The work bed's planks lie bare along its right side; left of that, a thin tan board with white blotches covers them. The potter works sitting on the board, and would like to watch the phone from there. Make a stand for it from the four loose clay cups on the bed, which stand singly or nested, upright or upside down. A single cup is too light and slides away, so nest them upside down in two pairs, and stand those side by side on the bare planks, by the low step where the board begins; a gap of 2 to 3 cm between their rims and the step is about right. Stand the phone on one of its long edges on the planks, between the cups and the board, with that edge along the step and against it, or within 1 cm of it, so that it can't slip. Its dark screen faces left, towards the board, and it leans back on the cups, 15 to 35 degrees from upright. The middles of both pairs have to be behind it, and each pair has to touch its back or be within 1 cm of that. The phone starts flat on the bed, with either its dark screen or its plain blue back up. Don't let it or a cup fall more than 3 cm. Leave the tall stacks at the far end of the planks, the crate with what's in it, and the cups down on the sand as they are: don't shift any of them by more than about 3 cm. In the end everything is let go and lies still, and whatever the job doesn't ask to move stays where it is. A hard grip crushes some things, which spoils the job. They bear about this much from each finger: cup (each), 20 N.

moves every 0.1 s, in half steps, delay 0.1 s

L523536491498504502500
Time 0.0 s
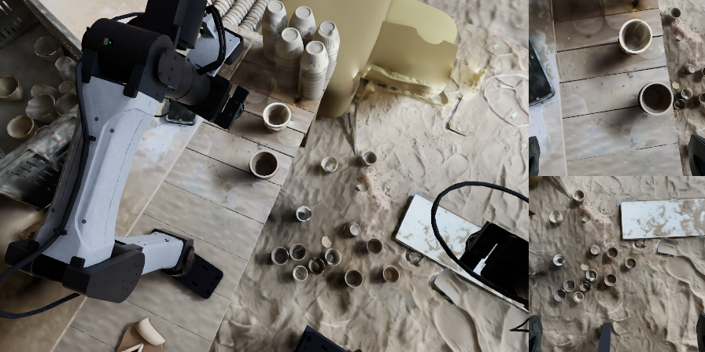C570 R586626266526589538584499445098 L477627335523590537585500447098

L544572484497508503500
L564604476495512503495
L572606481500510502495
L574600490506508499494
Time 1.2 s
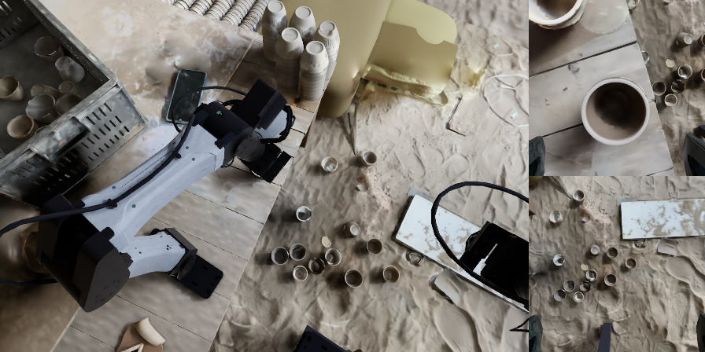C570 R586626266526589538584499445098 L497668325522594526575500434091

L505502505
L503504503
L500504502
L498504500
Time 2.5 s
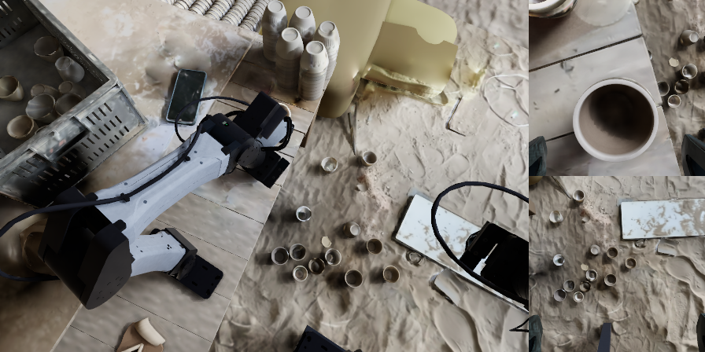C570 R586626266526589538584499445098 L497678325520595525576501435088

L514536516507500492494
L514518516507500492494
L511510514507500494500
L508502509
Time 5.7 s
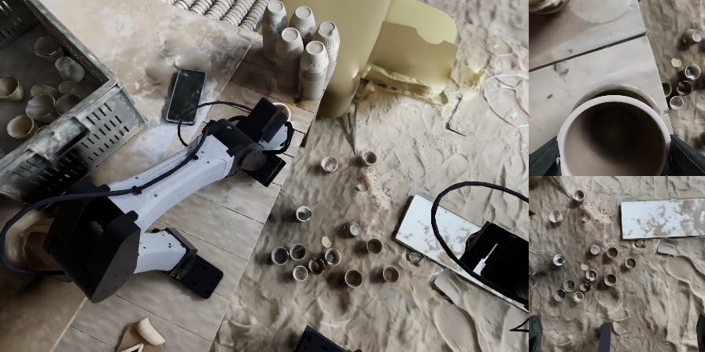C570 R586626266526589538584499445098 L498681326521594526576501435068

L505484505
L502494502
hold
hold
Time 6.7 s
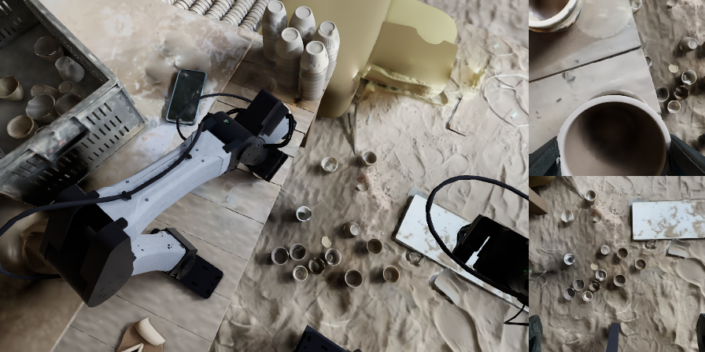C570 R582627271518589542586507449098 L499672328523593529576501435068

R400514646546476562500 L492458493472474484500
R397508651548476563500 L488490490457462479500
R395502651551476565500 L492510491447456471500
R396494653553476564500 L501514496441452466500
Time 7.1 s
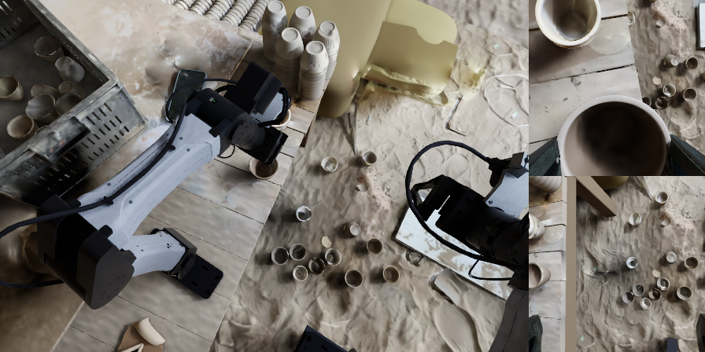C570 R567632291487581557585538464098 L498662330528593525584489447068

R397492647552476562500 L508508500443452461500
R395488641552476560500 L513500501444450459500
R396484627551476555500 L513494505444450457500
R396480614550478551500 L512490508444450457500
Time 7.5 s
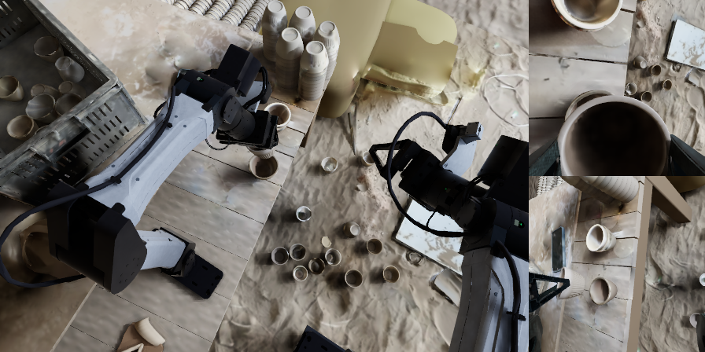C570 R551636310459562568572567482098 L497663332539591512590464477068

R401478601547480547500 L510484510443450455500
R406474594546482543500 L511480512441452453500
R413472588544482542494 L507476515440452451500
R416470584543482540494 L506474517440454451500
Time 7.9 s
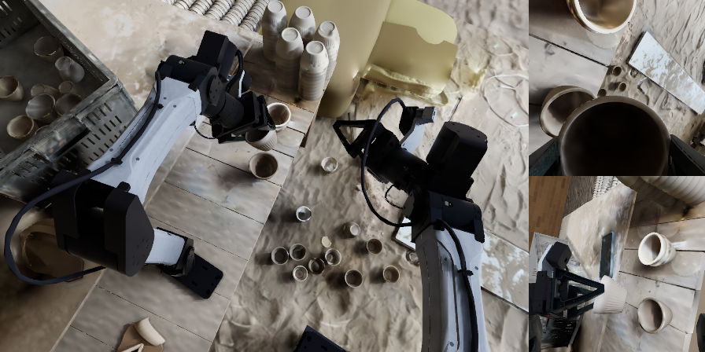C570 R535640324442539571555583499097 L496660336554584504583445512068

R416470577543482538495 L504468518440454449500
R417470571543482538500 L500464520440454449500
R415470569543482538500 L497458523440456447500
R412470568545482537500 L491456526439456446500
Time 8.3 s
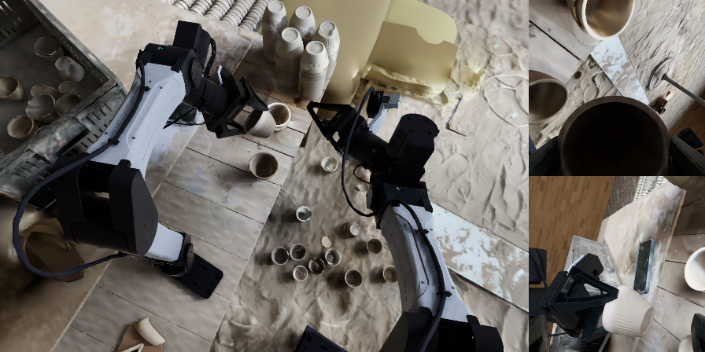C570 R522643337432518571538592513091 L493656341570571502563437546068

R408470567545482539500 L486454530440458441500
R404464570550482542500 L482450530440458439500
R419446560549486539495 L478446533442462439500
R438438546546490533495 L475444534444464438500
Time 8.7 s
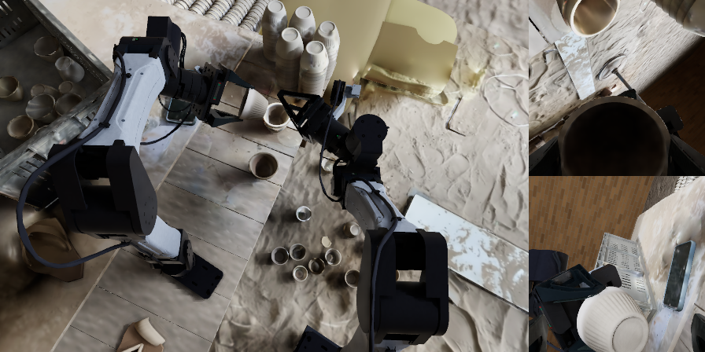C570 R506649349423497564518595526090 L488650348583555507533440573068

R470434521538496523500 L481452527452472447500
R491440508530500514500 L487460517459478453500
R502456500521502510500 L499472506470488465500
R502472500515502505500 L504480501480496474500
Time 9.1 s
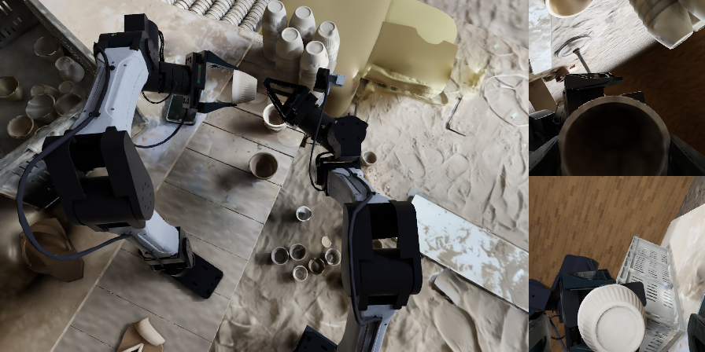C570 R500644353422481560507592538087 L484645353591540513510450586068

R500482502511504504500 L504488501486498481500
R501486504509504502500 L504492501488500482500
R501490504507502503500 L502496500488500484500
R498494502 L502496500491500486500
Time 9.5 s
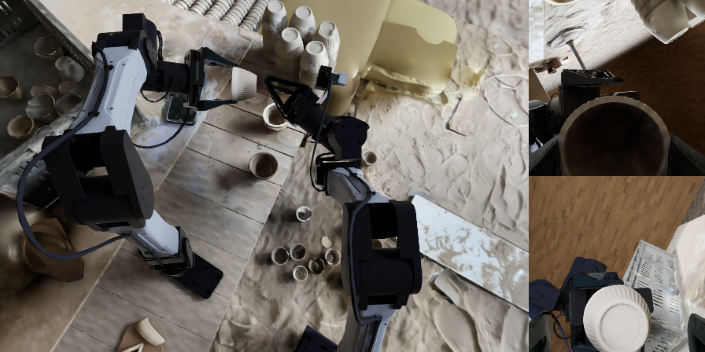C570 R501642353423477560506590542087 L484643353592536512507453588068

L502496500493500487500
L502496498496500491500
L502496498497500495500
hold
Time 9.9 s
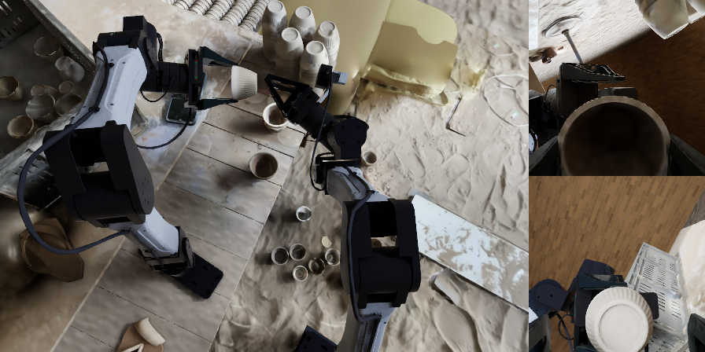C570 R500641353423475559505590544087 L484643353594532512504456590068

L500504498
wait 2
L500504500
R477504499
R453504500498502498500
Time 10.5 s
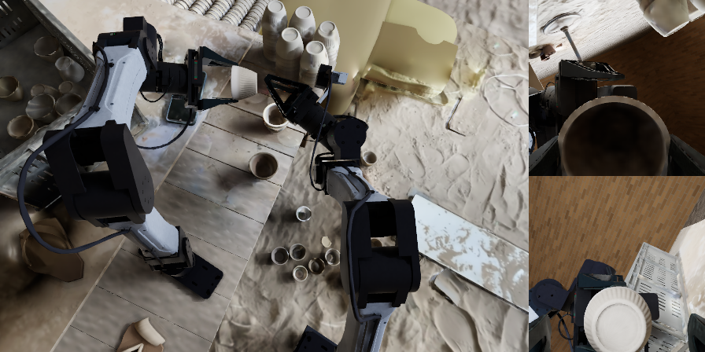C570 R500641353423475559505590544087 L484642353594531511503456590068

R433506500
R427508501
R442506506499504496495
R459504511499506496495
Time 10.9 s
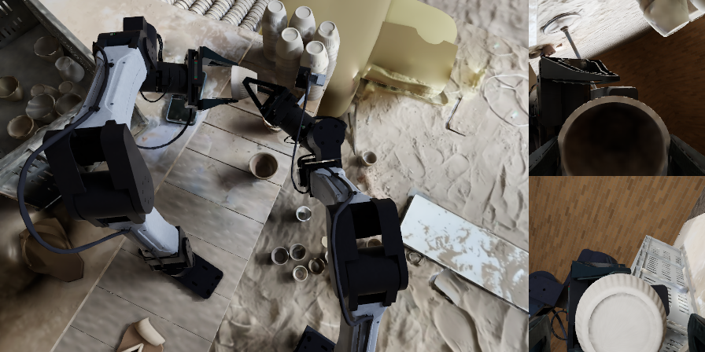C570 R489642352422476558504590543086 L484642353594531511503456590068

R480502512499506496494
R490506512500506498500
R498508509
R500508508
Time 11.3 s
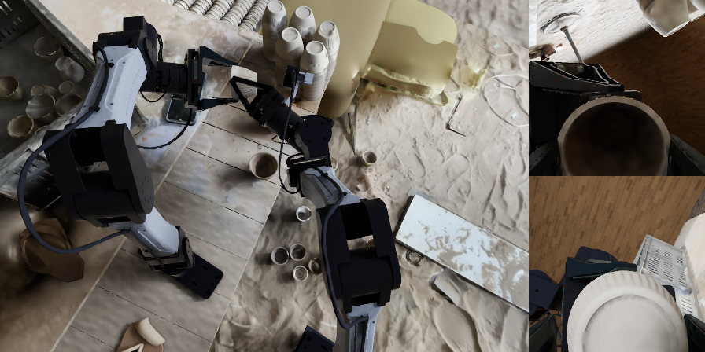C570 R484641353423476559505590543079 L484642353594531511503456590068

R499504504
R499504504
R498504502501502496495
R498502502501502496495
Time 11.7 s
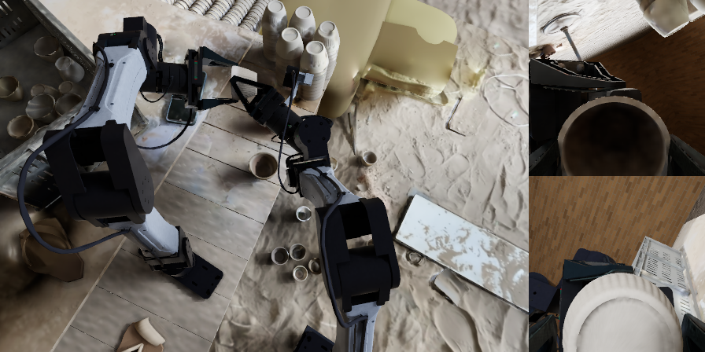C570 R484642353423476560505590543078 L484643353594531511503456590068

R500502502500500498494
R500500502500500498494
R500498500500500500494
R500500500500500500494
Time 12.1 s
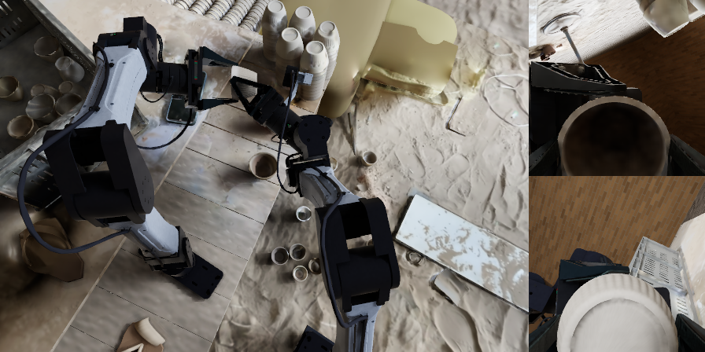C570 R484642354423477560506590542069 L484643353594531511503456590068

R500498500500500500494
hold
hold
hold
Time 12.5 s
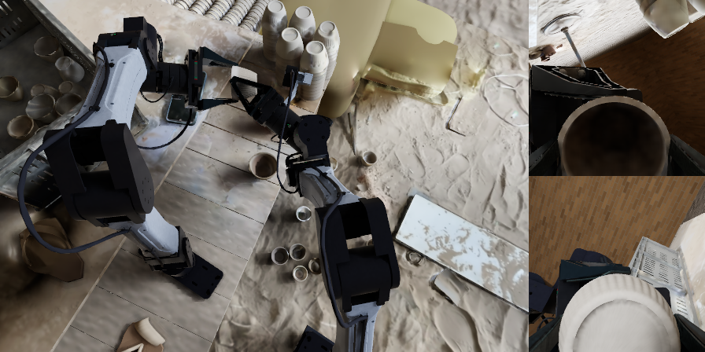C570 R484642354423477560507590542067 L484643353594531511504456590068

R502498500500500500507
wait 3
L500500498500500500521
L500500498500500500521
L500500498500500500512
R502494498
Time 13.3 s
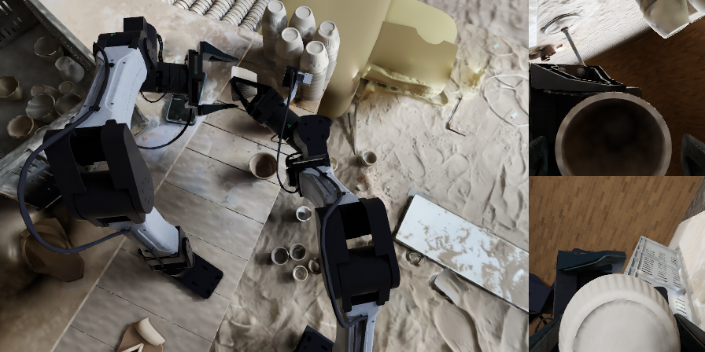C570 R484643354423478560507591541066 L484643353594531511504456590088

R502494498
R502494498
R500494498
R499494496
R500494498 L491494498
R500494498 L481488498502500502500
R525494495504500499500 L477464497515502511500
R552496493503498497500 L475440499527506519500
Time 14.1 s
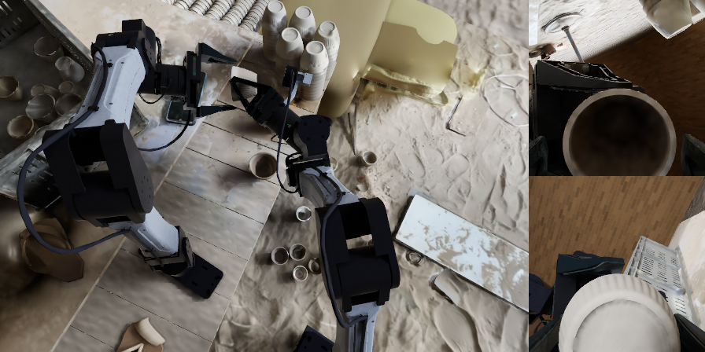C570 R484643354423478560507591541066 L483642352594531511503458590088

R548510486504496481500 L483416497542512534500
R537524480503494467500 L488402492550514544500
R491536469503490446500 L491414486556514551500
R455542461506484431500 L492428481559514555500
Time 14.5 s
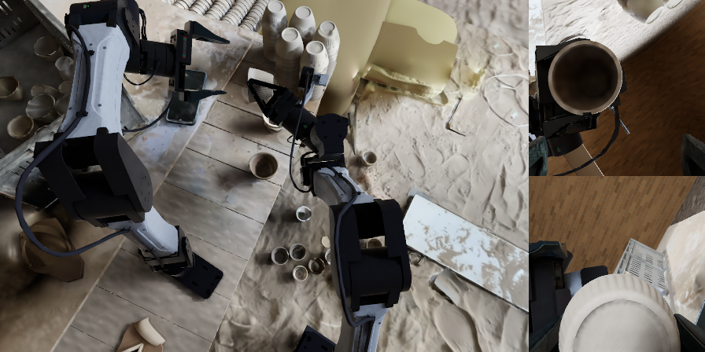C570 R493646354423484561516589543066 L480630354589542515514442580088

R435554457504482423500 L493448479562516558500
R432572457503480418500 L491458486564516560500
R436584460500482416500 L486464493566516560500
R445584463500484414500 L485464497568514561500
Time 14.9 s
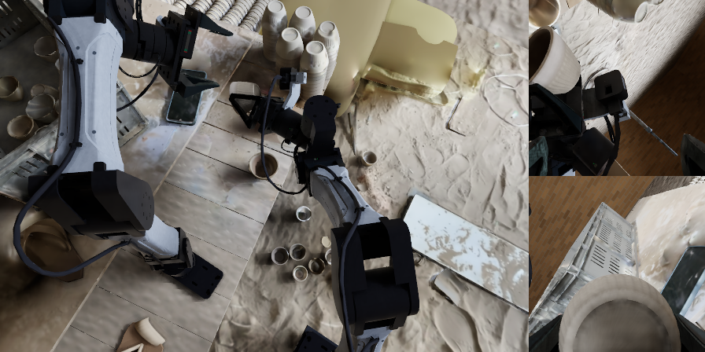C570 R485650350418506556538579548066 L480622351580557521533430563088

R451580461502488412500 L482458504572514560500
R457574460503488411500 L481452508577514561500
R461570459503488411500 L481450514580514560500
R465568460503488411500 L479450517581514562500
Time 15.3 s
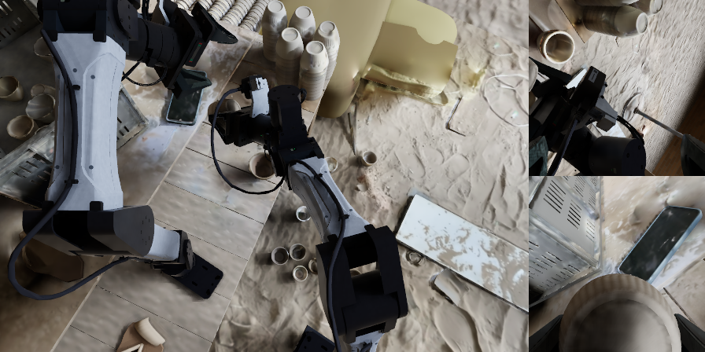C570 R473663346424541550565553554066 L479618348563570533560429537088

R469572462503490409500 L480470521581514562500
R472584463501490410500 L478492523579514561500
R480606465497494417500 L477510527574510558500
R493626469492496426500 L479508535574510552500
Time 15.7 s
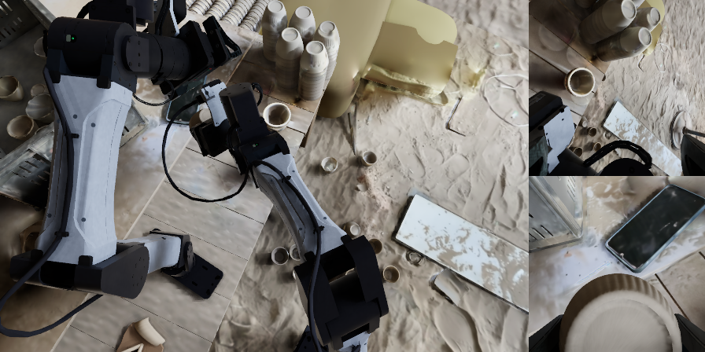C570 R464666341442564550575520562066 L479618345548573549580441509088

R513620475488500445500 L482488541563506538500
R521596485490502463500 L486470542553504526500
R519556494493502479500 L491454543542500516500
R516532497496504489500 L495458534533500509500
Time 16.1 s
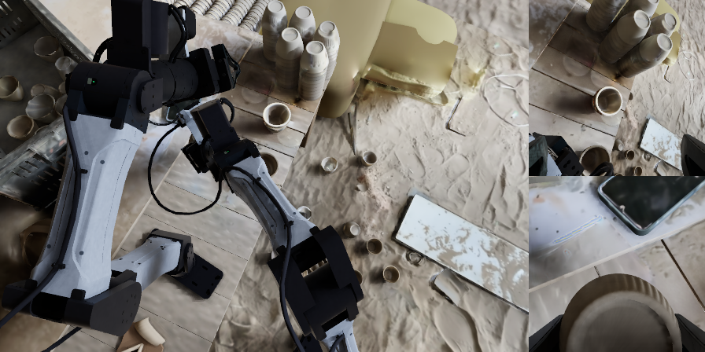C570 R462680338458577547577502564066 L477623345539570560589455495088

R509524494494502493500 L495464526526500507500
R507526492493502495500 L496466521524500505500
R507524492493500495500 L498468519521500504500
R506524491493500495500 L499470516519500502500
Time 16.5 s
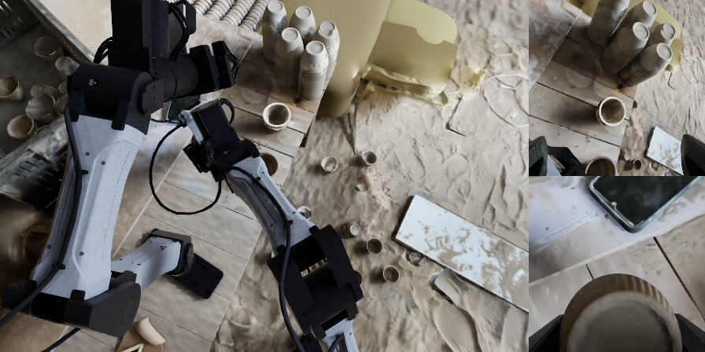C570 R463681338460578549577500564066 L476622347537568563590457493088

R506524491493500495500 L501478512513500501500
R504522491493500497500 L502488508506500501500
R505516493 L501494504
R503510495
